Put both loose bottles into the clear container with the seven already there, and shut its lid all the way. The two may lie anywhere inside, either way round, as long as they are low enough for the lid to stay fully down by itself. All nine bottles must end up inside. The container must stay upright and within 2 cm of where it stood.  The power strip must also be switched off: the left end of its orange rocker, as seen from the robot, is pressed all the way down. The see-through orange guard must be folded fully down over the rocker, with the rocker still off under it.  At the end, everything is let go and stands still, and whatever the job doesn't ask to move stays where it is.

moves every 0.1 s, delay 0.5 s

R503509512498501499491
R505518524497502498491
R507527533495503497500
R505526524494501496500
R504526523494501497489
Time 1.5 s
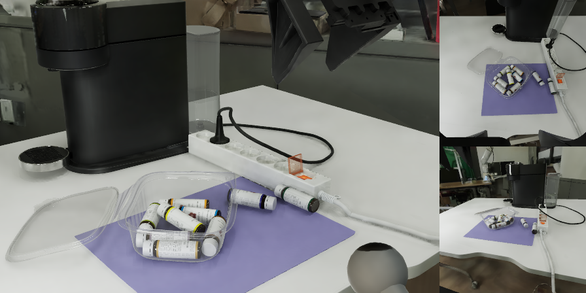C522 R524532385455566560579499562074

R503524528495501498490
R504528534494502498500
R504525524494501498500
R504526523494500498490
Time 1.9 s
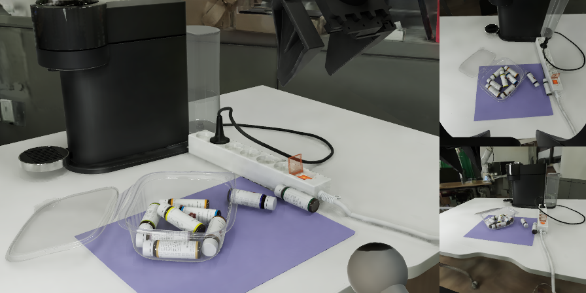C522 R526536392458568560581498558066

R504524527494501498491
R505529534494502498500
R504526524494501498500
R504528523494501498489
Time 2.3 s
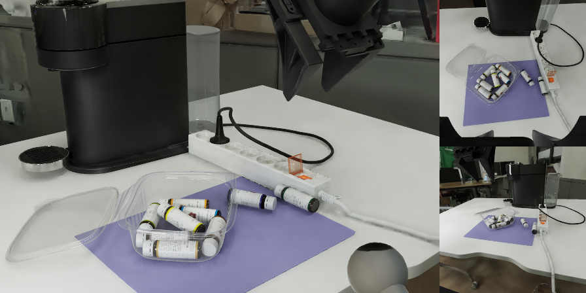C522 R528543401462572559583498556055

R504526527494501498490
R506531534493502497500
R506527524494501498500
R507530522493501498490
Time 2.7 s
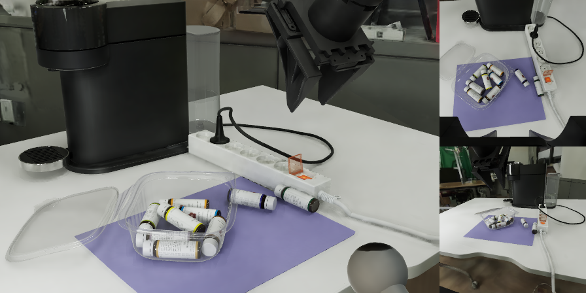C522 R530549410465575556585499553046

R506529525493502498491
R507533532493503497500
R508531521493502497500
R509533520492502497489
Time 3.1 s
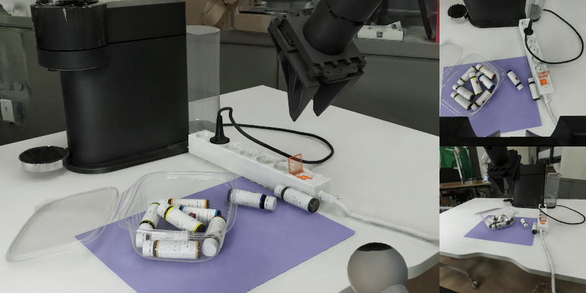C522 R531556420469578554586499551036

R509532524492502497490
R509535533493503497500
R509532521493502497500
R509535519493502497493
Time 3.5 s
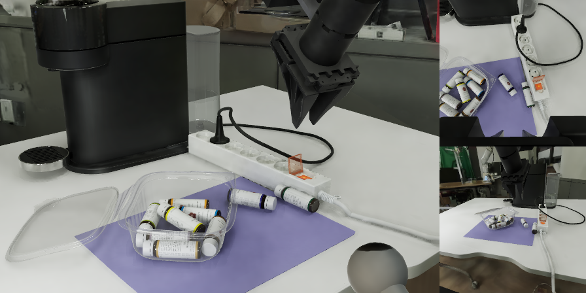C522 R532562429471580552587499549026

R508534521493502497494
R508535526494503497500
R509534518494503497500
R509533513495502498500
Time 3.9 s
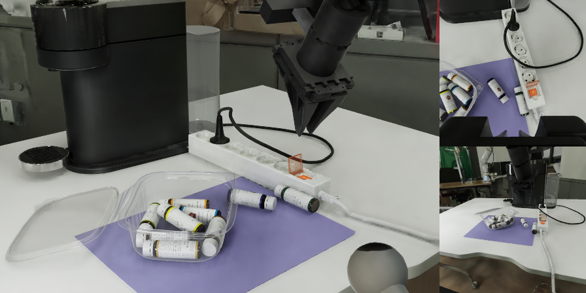C522 R534568438475583549589500546016

R507530510496501498500
R506528509496501498500
R506527508496501498500
R507527505495501498500
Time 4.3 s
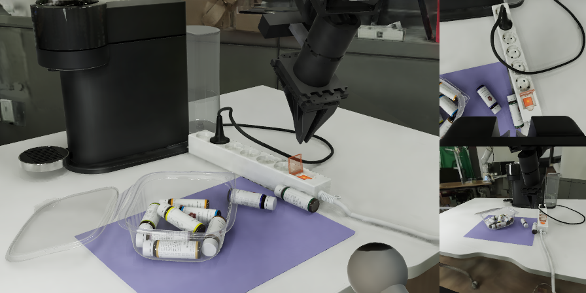C522 R535575446477585547589500545008

R507526503495501498500
R508526503495501498500
R507526503496500498500
R507526503496500498500
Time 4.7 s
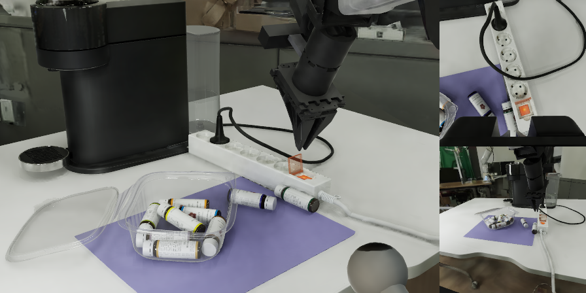C522 R535579451477585547590500544008

R507525501496500499500
R506522499496501499500
R506520498496501499500
R505520498496501499500
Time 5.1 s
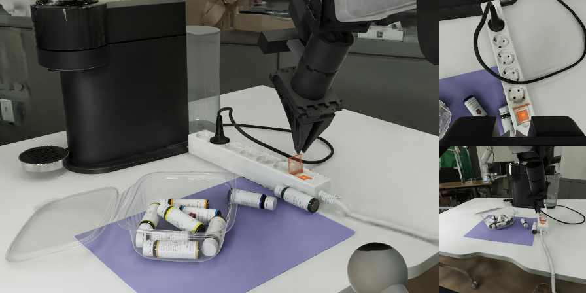C522 R535581453478586546590500544008

R505520498496501499500
R505519498496501499500
R505517498496501499500
R503511498
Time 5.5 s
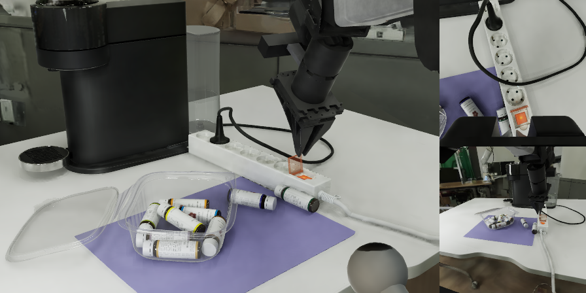C522 R536583454478586546590499544008

R501503499
R500498499
R499497500
hold
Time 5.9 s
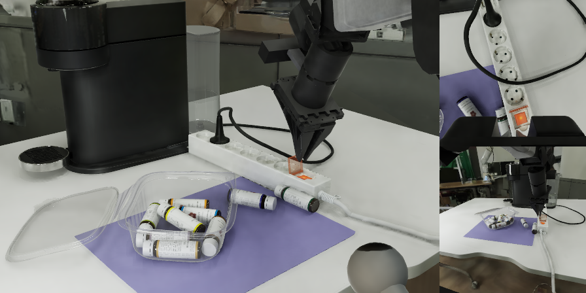C522 R536586454479587545590500544008

hold
hold
hold
hold
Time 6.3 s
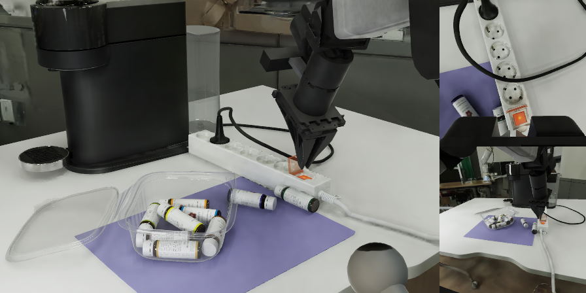C522 R537588454479588543590500543008

R499505503500500500493
R499509507500500500493
R499514509
R500520507
R501522502
R501519499
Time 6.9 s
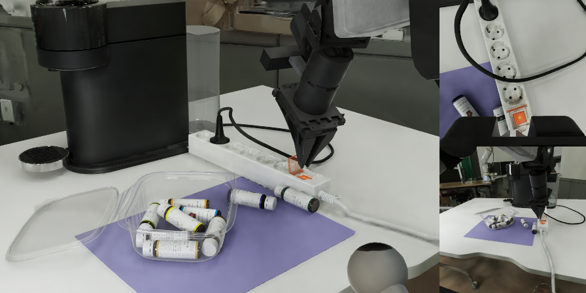C522 R537587454479588543590500543004

R501515498498500500500
R501514496
R501517493497499499500
R500519492497499499500
